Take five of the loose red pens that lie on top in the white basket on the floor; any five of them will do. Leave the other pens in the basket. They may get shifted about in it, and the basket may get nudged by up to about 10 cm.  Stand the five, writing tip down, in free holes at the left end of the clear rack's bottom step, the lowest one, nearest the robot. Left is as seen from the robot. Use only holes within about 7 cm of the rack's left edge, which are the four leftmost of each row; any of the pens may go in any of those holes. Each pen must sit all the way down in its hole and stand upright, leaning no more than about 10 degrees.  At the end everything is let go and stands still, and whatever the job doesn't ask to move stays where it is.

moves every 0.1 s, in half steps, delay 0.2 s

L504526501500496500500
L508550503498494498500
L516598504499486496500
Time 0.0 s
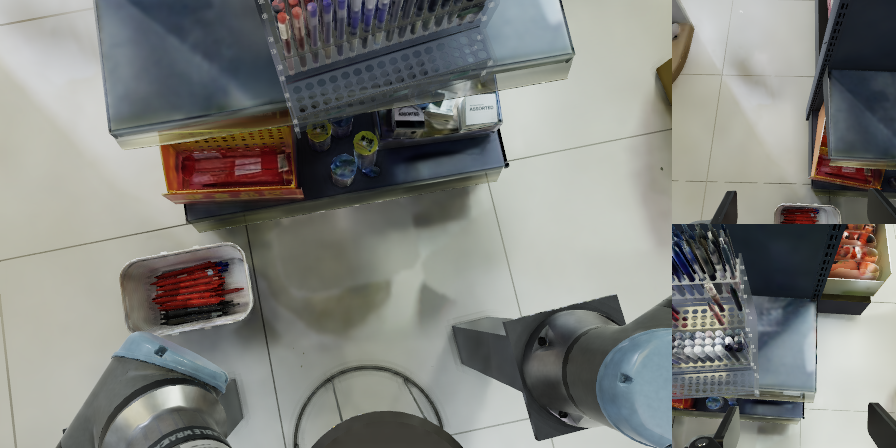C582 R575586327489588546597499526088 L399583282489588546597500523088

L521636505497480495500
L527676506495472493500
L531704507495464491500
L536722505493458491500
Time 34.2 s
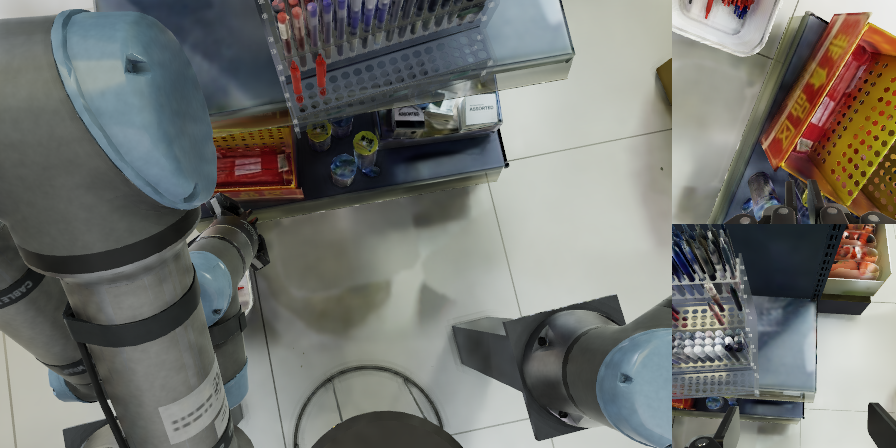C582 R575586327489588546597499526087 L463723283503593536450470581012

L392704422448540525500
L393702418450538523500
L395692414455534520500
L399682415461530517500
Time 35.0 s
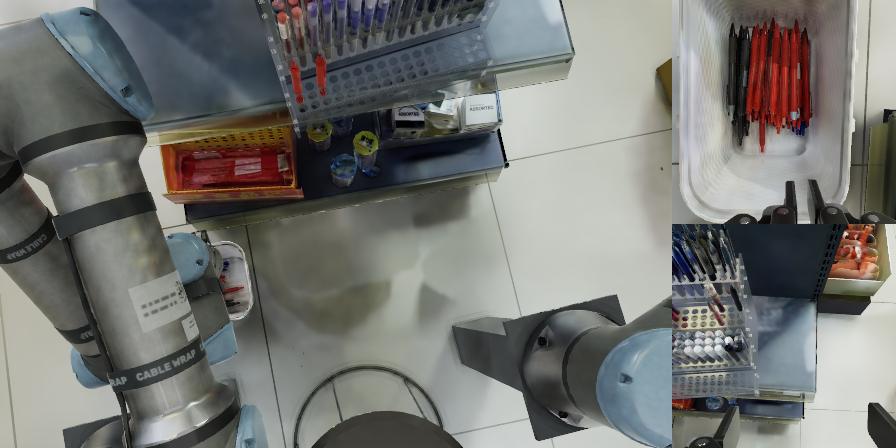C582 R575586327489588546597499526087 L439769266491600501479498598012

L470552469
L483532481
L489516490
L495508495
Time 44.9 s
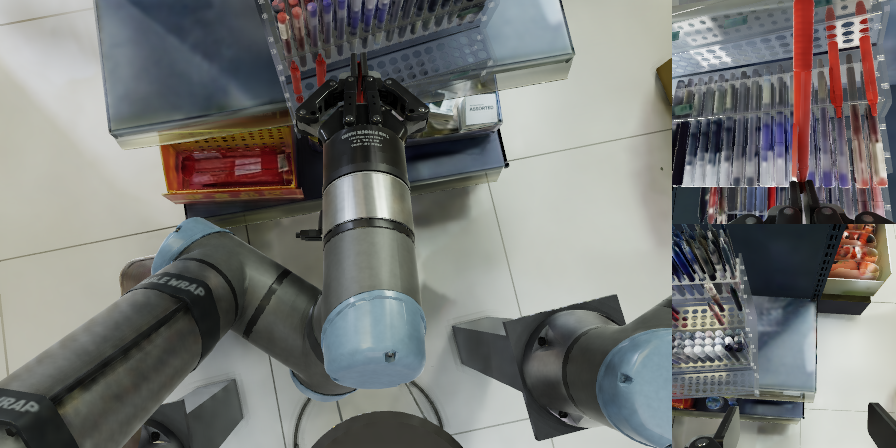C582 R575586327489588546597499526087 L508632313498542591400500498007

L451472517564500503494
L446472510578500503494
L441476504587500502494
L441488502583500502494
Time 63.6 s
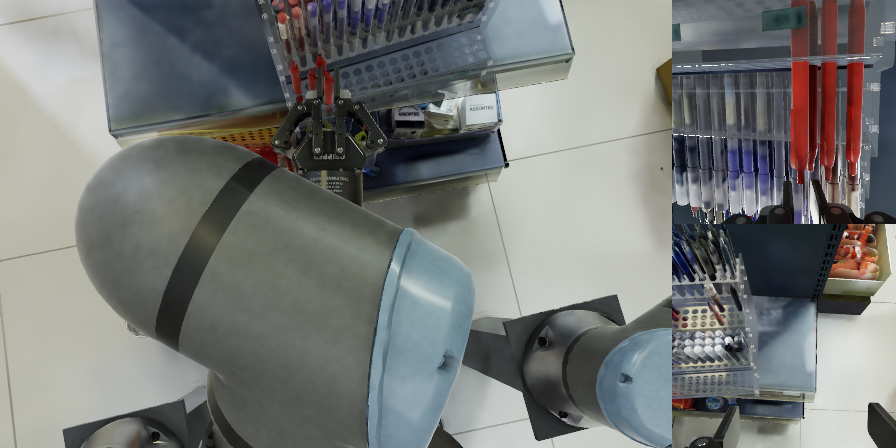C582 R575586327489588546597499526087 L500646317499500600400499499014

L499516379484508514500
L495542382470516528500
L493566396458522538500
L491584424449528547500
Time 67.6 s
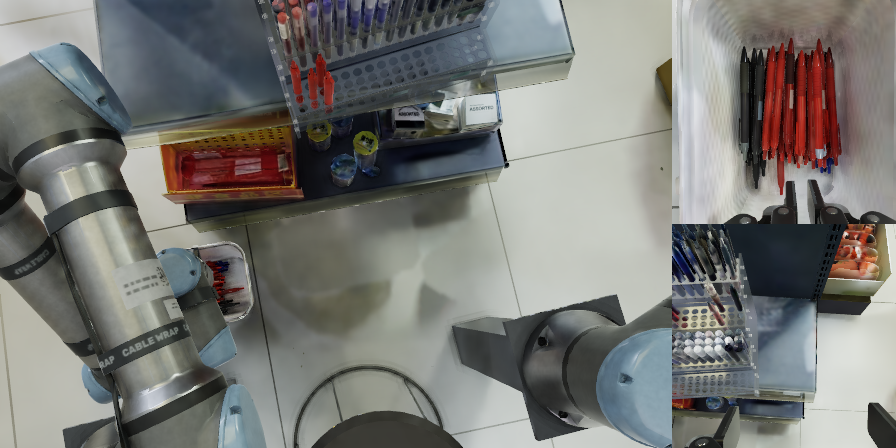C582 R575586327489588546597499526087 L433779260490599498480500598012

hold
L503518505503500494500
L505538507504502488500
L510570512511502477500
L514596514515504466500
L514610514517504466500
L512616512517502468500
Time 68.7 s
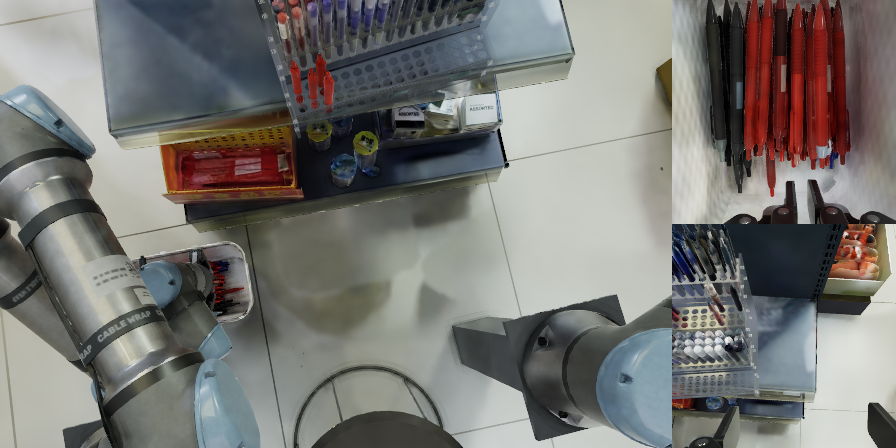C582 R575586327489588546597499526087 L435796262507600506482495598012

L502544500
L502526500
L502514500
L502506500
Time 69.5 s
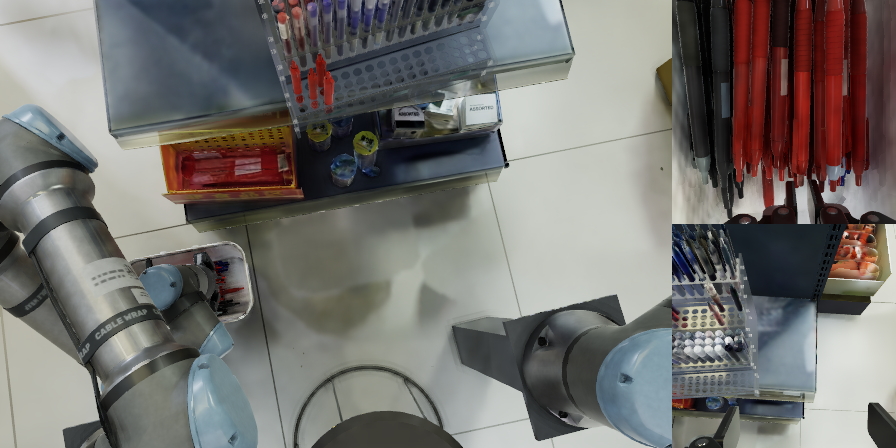C582 R575586327489588546597499526087 L436806263510599507481495598012

L502504500
L502508502
L502512502
L502516502
L500514502
L500514502
L500510500
L500506500
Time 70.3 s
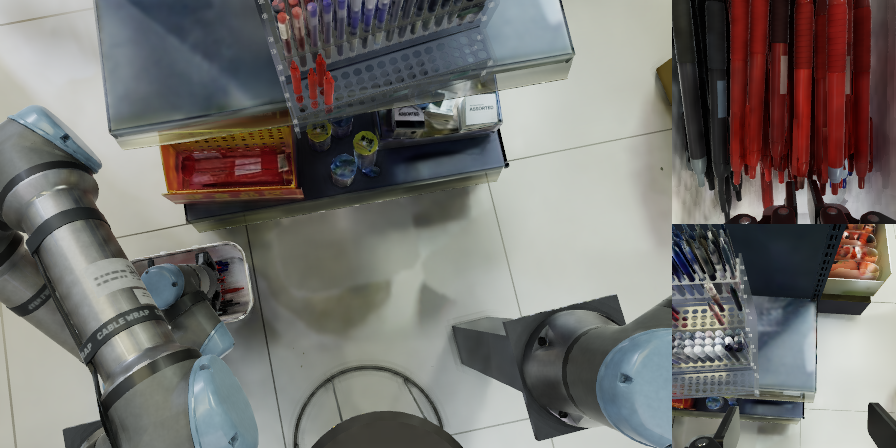C582 R575586327489588546597499526087 L436808263510599507481495598012

L500504500502500500488
L500502500502500500488
L500502502502500500488
hold
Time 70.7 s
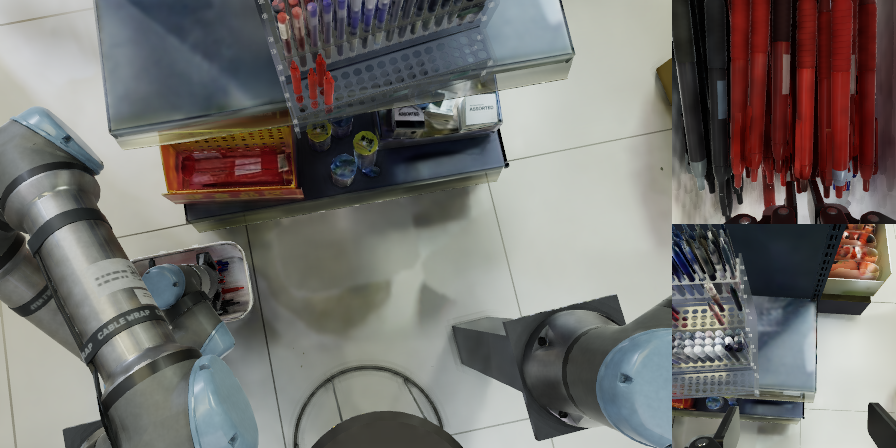C582 R575586327489588546597499526087 L436809263510599507481495598012

L498500500500500500494
L498500500500500500494
L498500500500500500494
L500474500
L500448500
L502398498495500503494
L502356498493500505494
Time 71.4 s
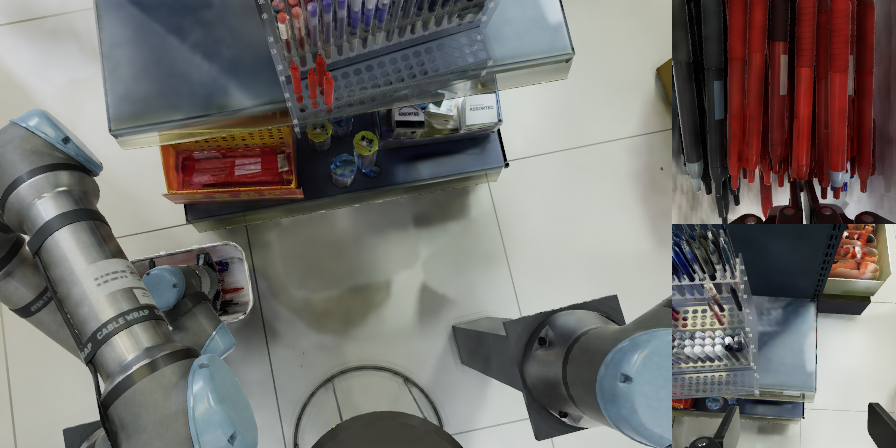C582 R575586327489588546597499526087 L436808263511599508481494598006

L502316498489498508494
L502288498486498510494
L513272510489494508494
L521266521493490503494
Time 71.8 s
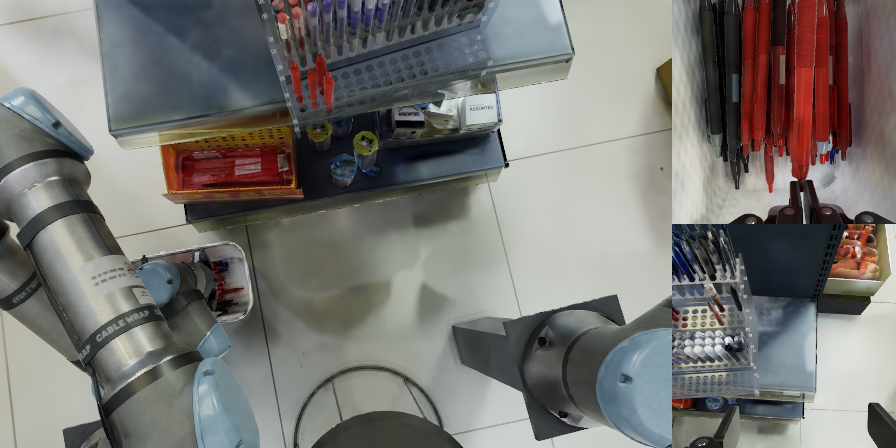C582 R575586327489588546597499526087 L436790263508600505481497598006

L546268533500486500494
L566272544505484497494
L588278549507482495494
L601282553509480495494
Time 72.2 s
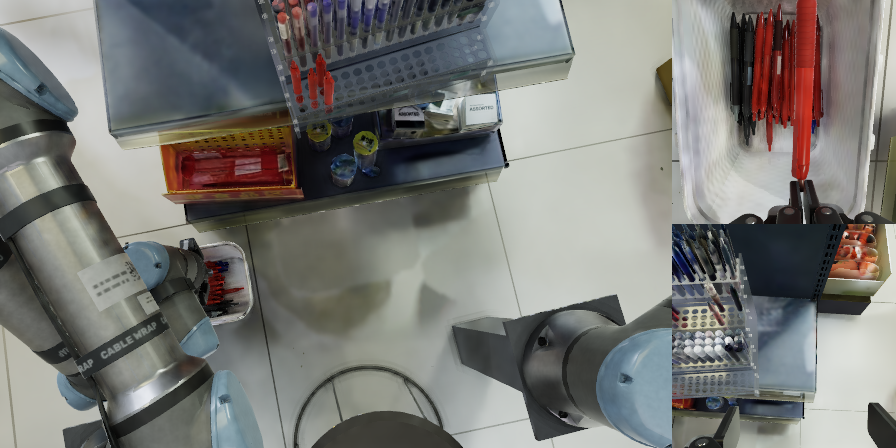C582 R575586327489588546597499526087 L438766266506600503478499598006

L609286554509478493494
L615290555509478493494
L618292553509478493494
L618294553509478493494
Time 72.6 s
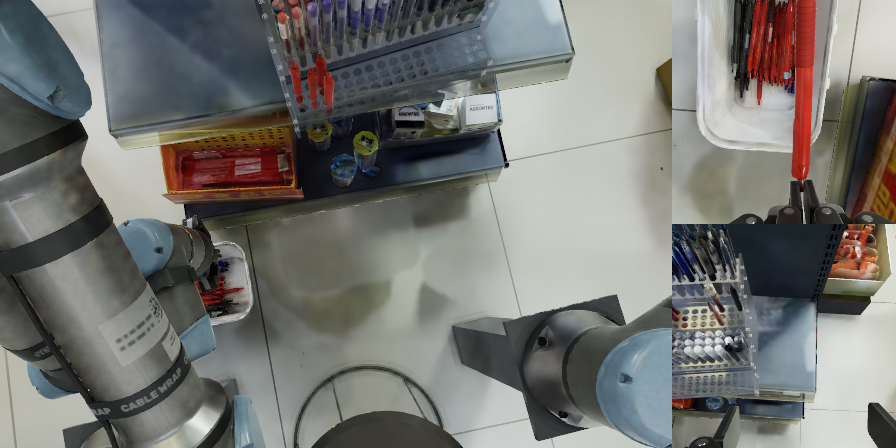C582 R575586327489588546597499526087 L450737274508599508469495595006

L620294552509480493494
L620294552509480495494
L619294556516476490494
L619294556520470487494
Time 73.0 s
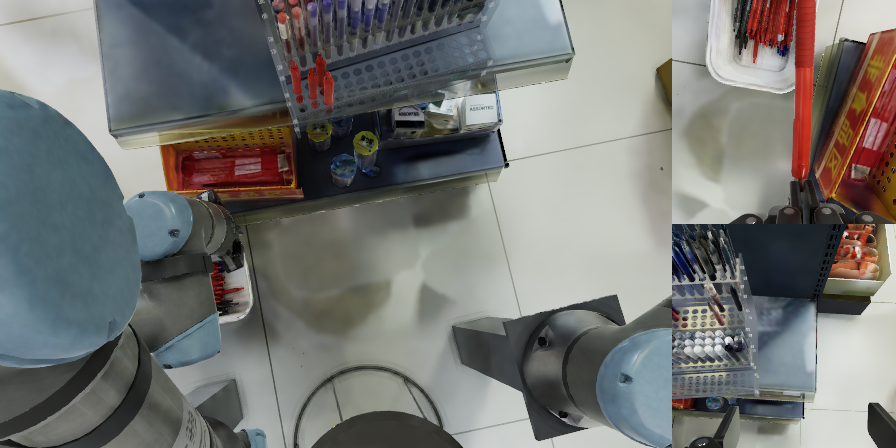C582 R575586327489588546597499526087 L464713281510599512460493592006

L612306553531460478494
L604318549539452471494
L595334544545444466494
L587348541550440463494
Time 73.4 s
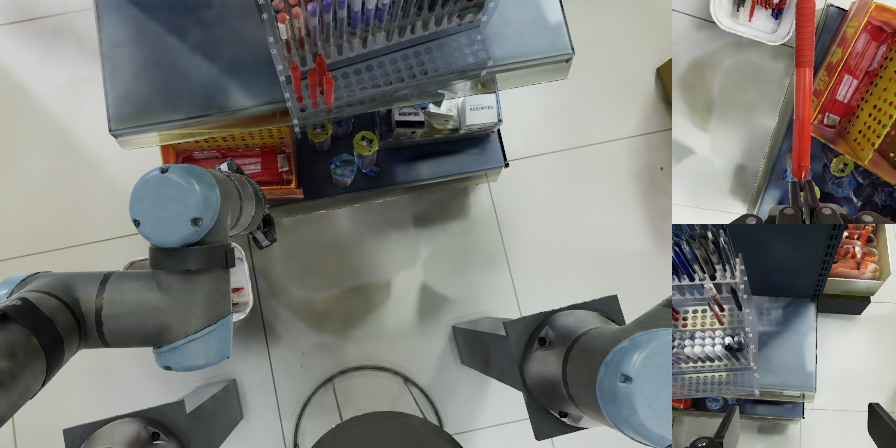C582 R575586327489588546597499526087 L476692288513597521450488586006

L579360538552438461494
L576368535554436459494
L571374537554436459494
L567376538555436457494
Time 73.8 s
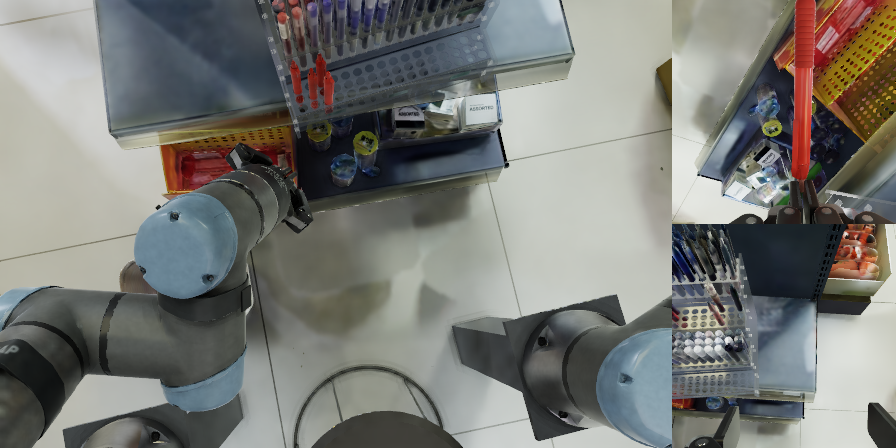C582 R575586327489588546597499526087 L488671294518586547426480565006

L567378542555436457494
L566376544555436457494
L567370554555436457494
L568364560555436457494
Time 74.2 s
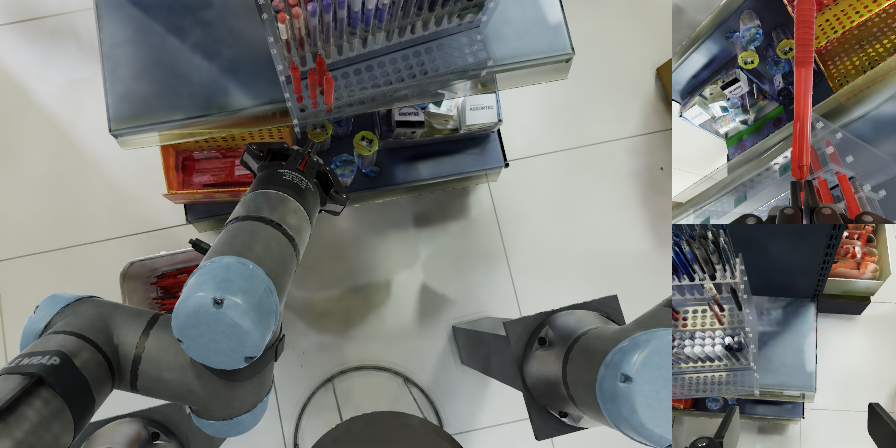C582 R575586327489588546597499526087 L496657299515570570409482538006

L561370565548444462494
L557378567543450466494
L544402557532464474494
L533422549523474481494
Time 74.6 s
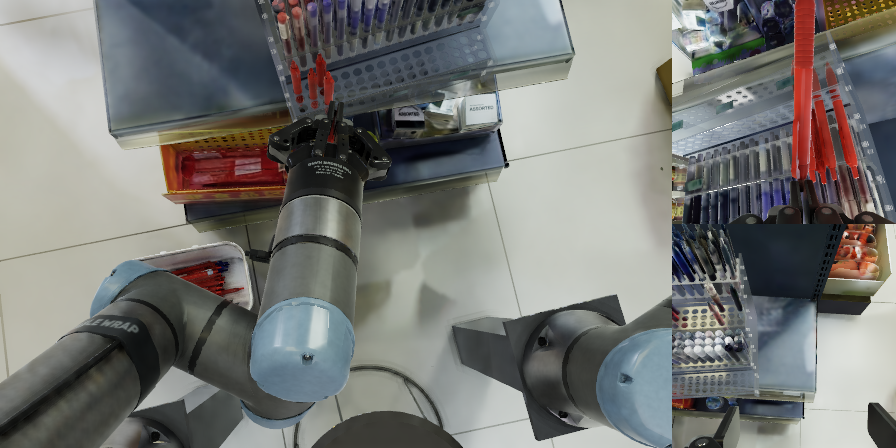C582 R575586327489588546597499526087 L503643306507554584401491514006

L522450531514484488494
L513470520509490493494
L507484509505494497494
L503492505
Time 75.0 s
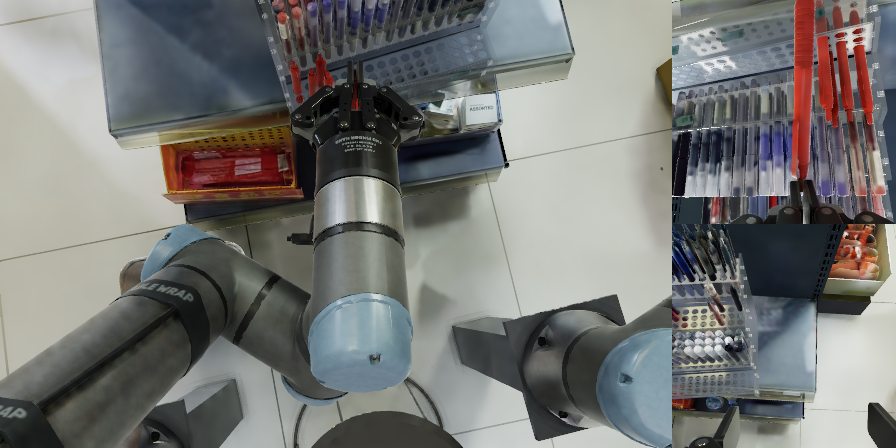C582 R575586327489588546597499526087 L507633313500543590400499500006

L502496500
hold
hold
hold
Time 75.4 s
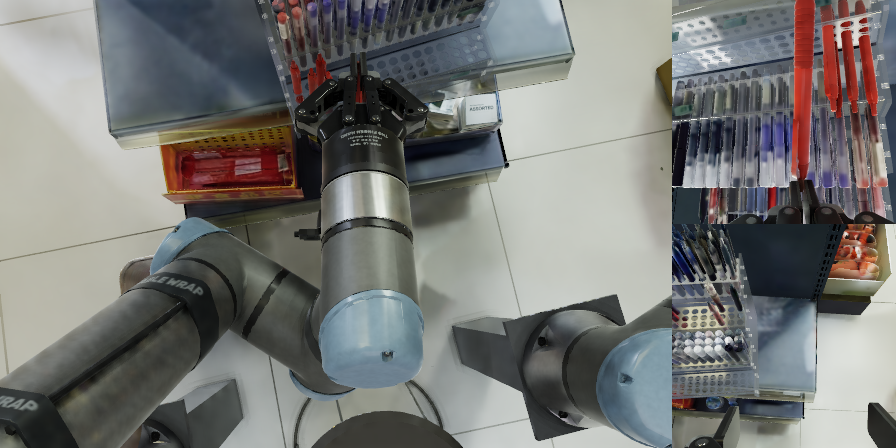C582 R575586327489588546597499526087 L508632314499542591400500498006

hold
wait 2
L485494506510500499494
L472488510520500501494
L454480508540500500494
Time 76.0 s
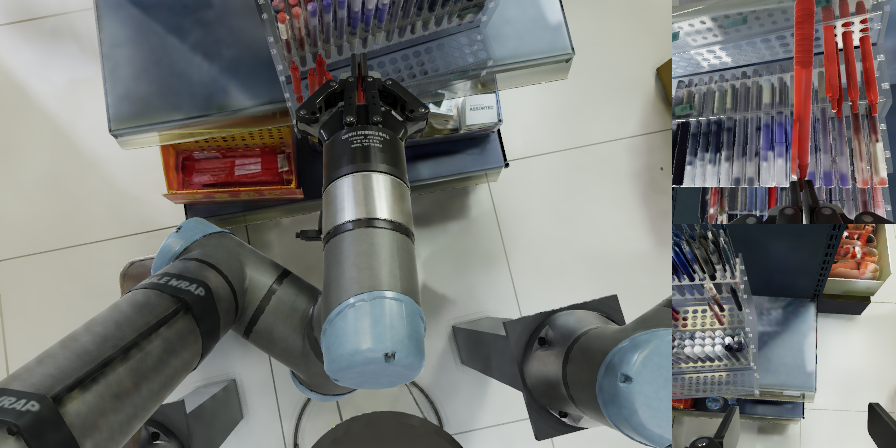C582 R575586327489588546597499526087 L508632313498542591400500498006

L441474504559500500494
L434472496571500500494
L427474487579500501494
L429488488573500500494
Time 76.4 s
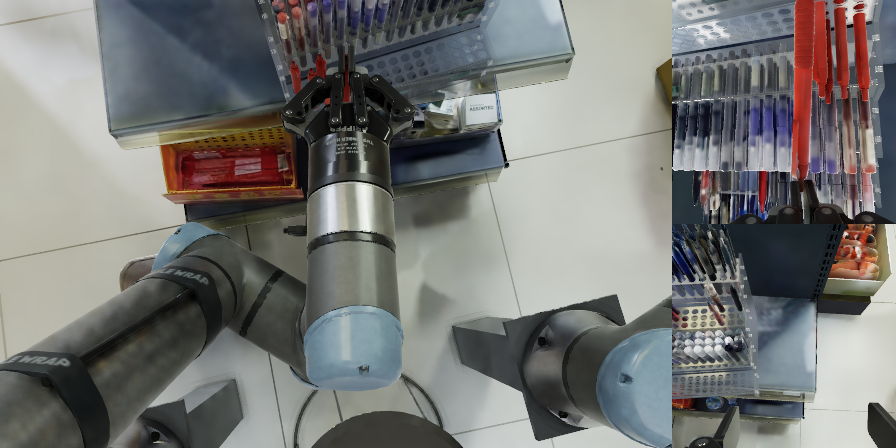C582 R575586327489588546597499526087 L504629315499528596400500499006

L433500490566498502494
L446514494548498501494
L460522500532498501494
L475528502518500501494
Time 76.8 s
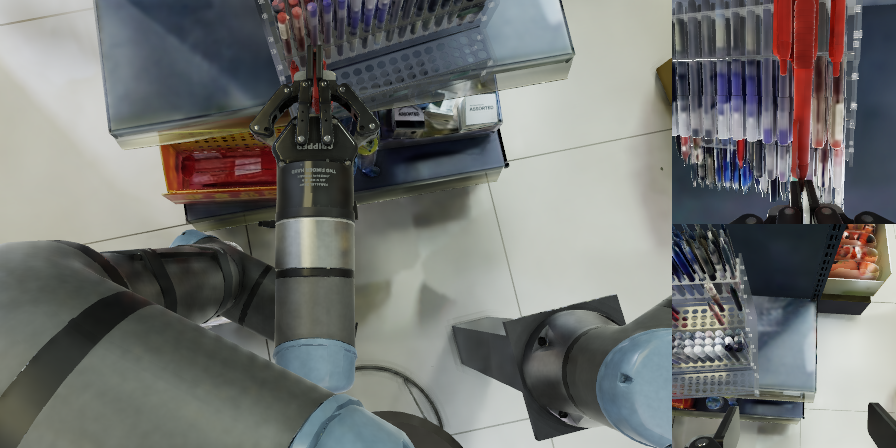C582 R575586327489588546597499526087 L496627314499499600400501499006

L486530502510500501494
L492532501
L496532501
L498536502
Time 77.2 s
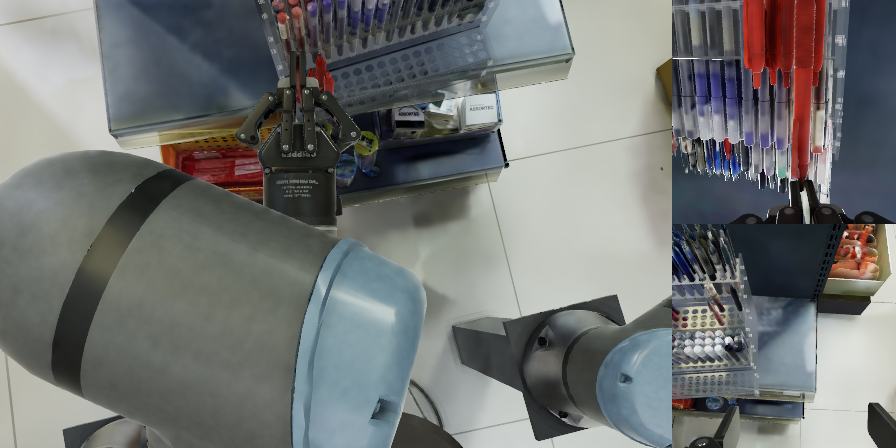C582 R575586327489588546597499526087 L492631314499488599400501499006

L498538502
L500546500
L500554500
L500558500
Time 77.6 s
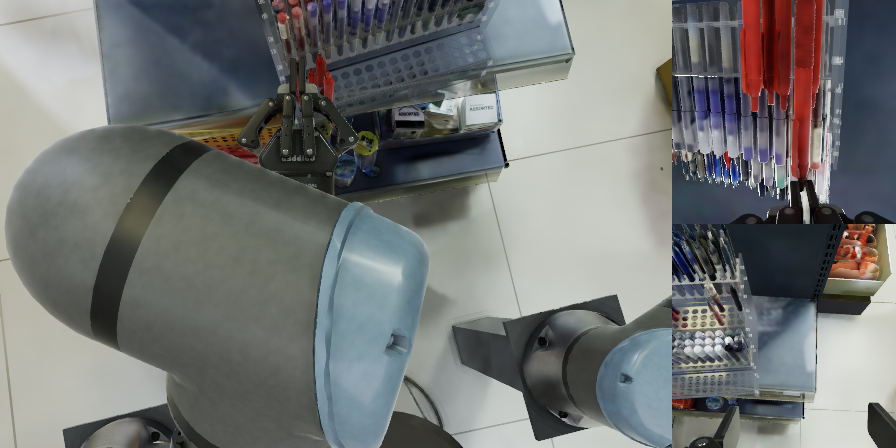C582 R575586327489588546597499526087 L492635314499488599400500499006

L500558500
L498552500
L498544500
L498532500
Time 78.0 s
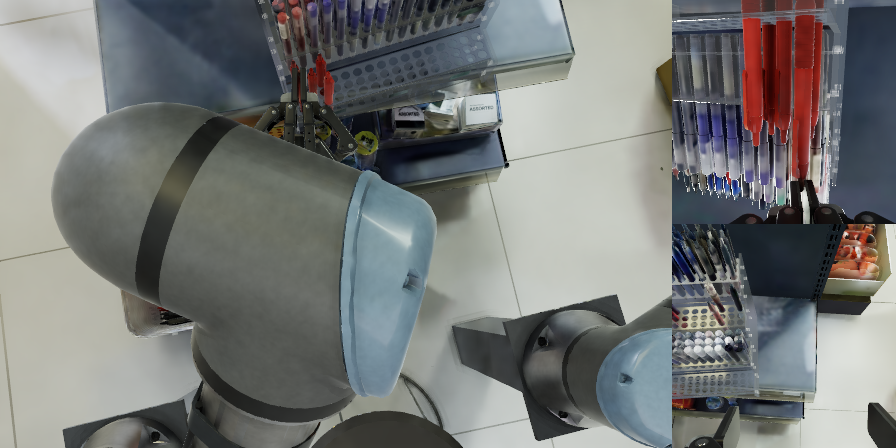C582 R575586327489588546597499526087 L492642314499488599400500499006

L500524500
L500516500
L500510500
L500506500
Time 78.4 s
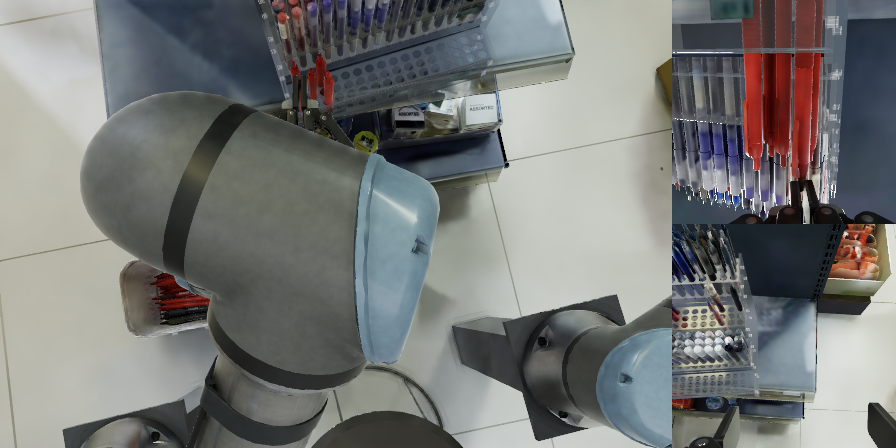C582 R575586327489588546597499526087 L492646314499488599400500499006

hold
hold
hold
hold
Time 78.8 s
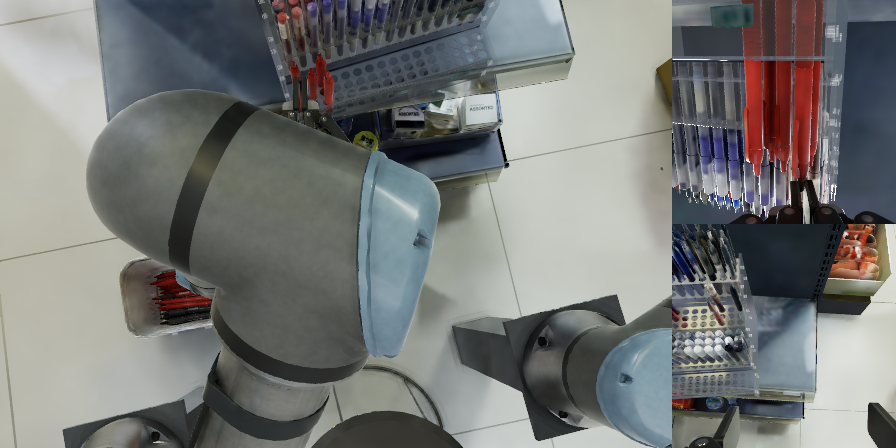C582 R575586327489588546597499526087 L492646314499487599400500499006

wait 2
L500500500500500500514
L500500500498500500506
L500500498498500500506
L501500496498500500506
L499496476
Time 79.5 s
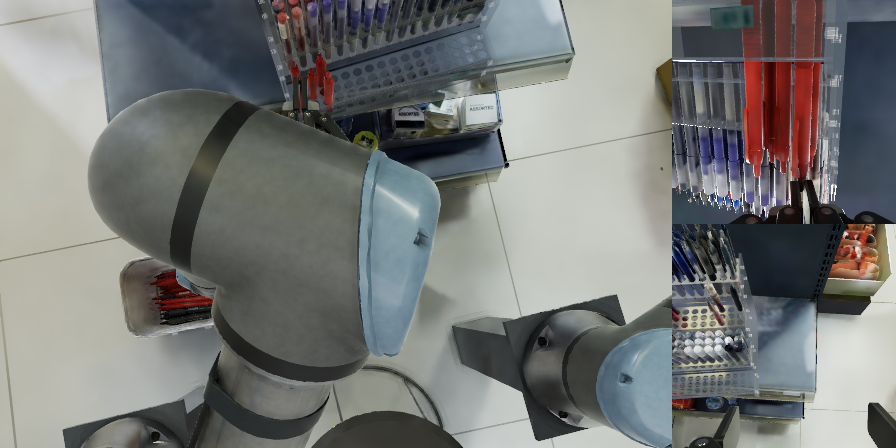C582 R575586327489588546597499526087 L492647314498488599400500499010

L500492456
L500482431482500499500
L500472413464500499500
L500464405445500500540
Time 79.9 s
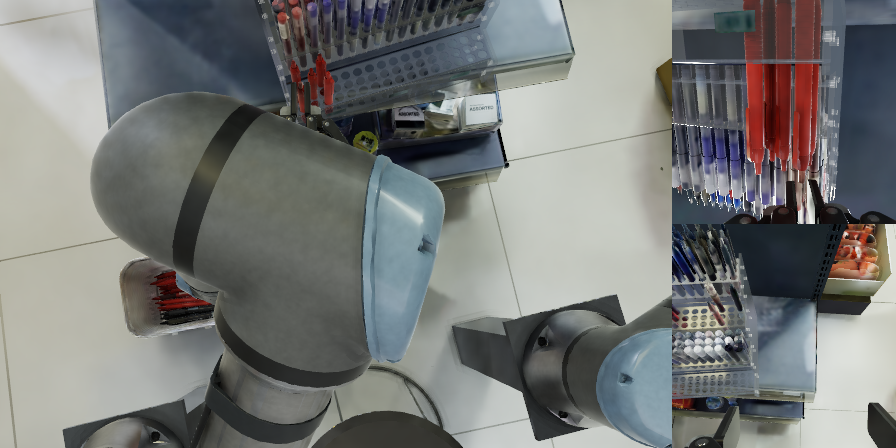C582 R575586327489588546597499526087 L492647312499489599400500499012

L500458403435500501540
L499460413441500502540
L497466423449500501540
L496476443467500501540
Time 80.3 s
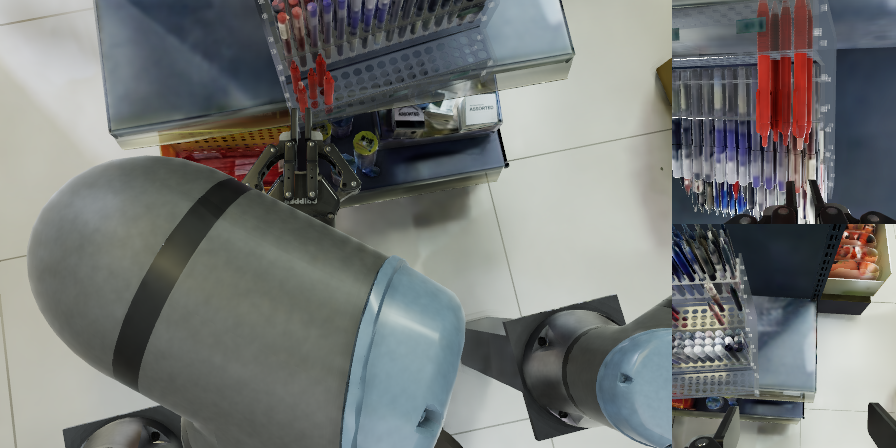C582 R575586327489588546597499526087 L492642302499508600400500499017

L497486463480500499540
L497492479490500501537
L497496490496500499536
L499498496498500500530
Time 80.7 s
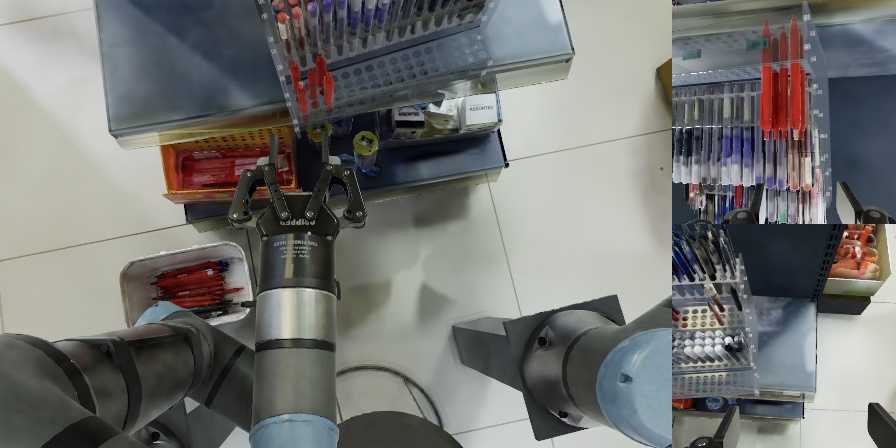C582 R575586327489588546597499526087 L492639294499525597400500499057

L500498498500500500519
L500498500500500500505
hold
hold
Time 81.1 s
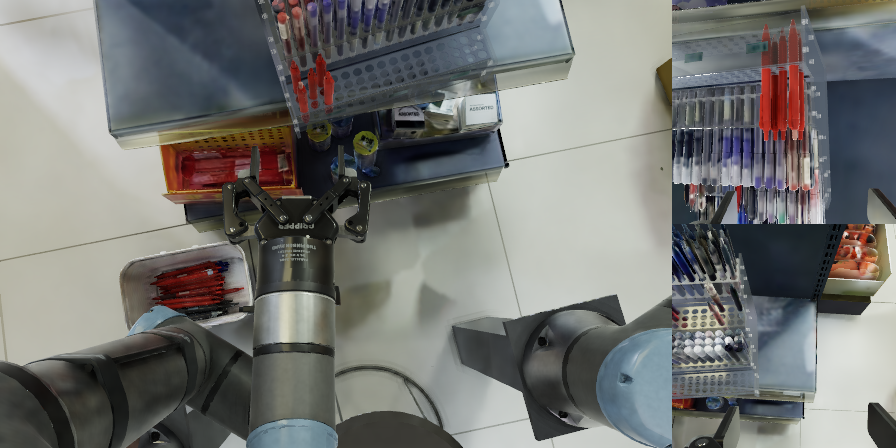C582 R575586327489588546597499526087 L492639294499526597400500499088

hold
hold
hold
hold
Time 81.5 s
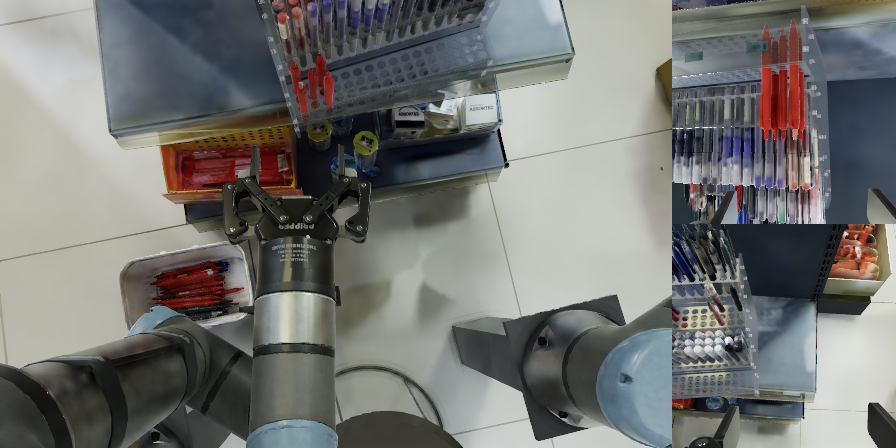C582 R575586327489588546597499526087 L492639294499526597400500499088

hold
hold
hold
hold
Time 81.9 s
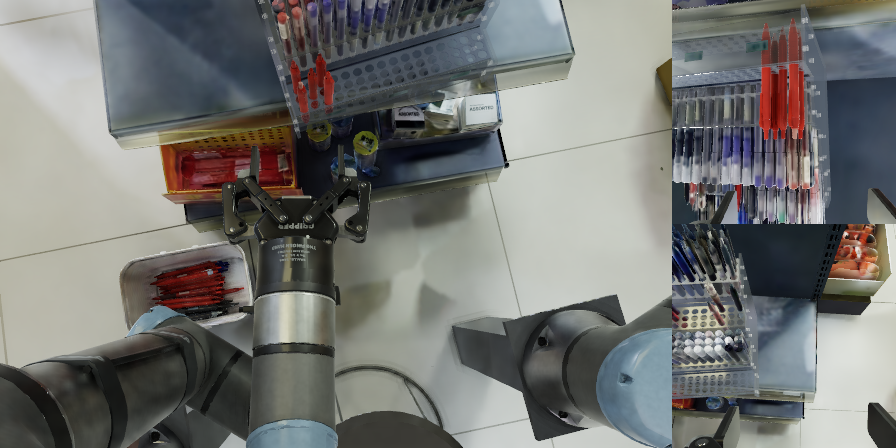C582 R575586327489588546597499526087 L492639294499526597400500499088

hold
hold
hold
hold
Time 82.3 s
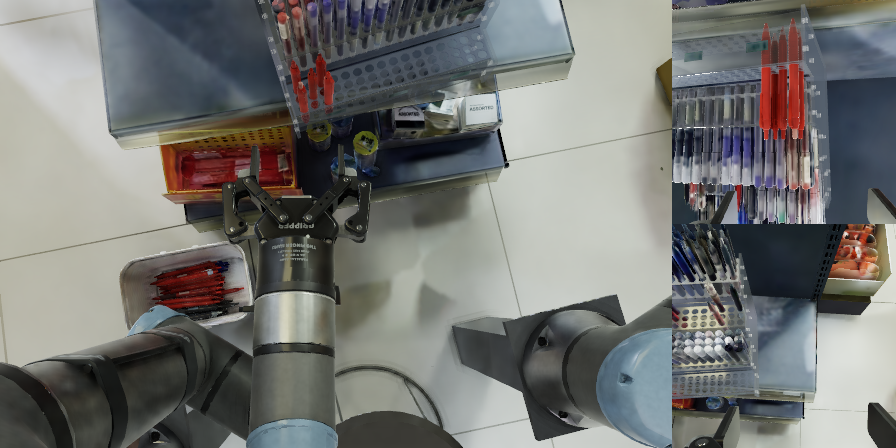C582 R575586327489588546597499526087 L492639294499526597400500499088

done
